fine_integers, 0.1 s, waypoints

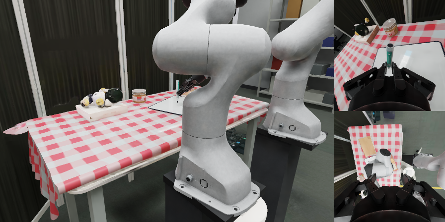R 340 -260 469, 4 -1 -100, -100 2 -4, 85. L 516 -153 80, 44 57 -69, 43 -81 -40, 14. Camera -323 641 378, 72 -60 -33, -64 -77 0
34010,-26001,46854,-21851,22234,-573,8495,51586,-15350,8020,-24459,-4092,-7774,1442

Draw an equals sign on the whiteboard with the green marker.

34098,-26003,46904,-21852,22235,-573,8498,51807,-15297,8076,-24453,-4106,-7803,75
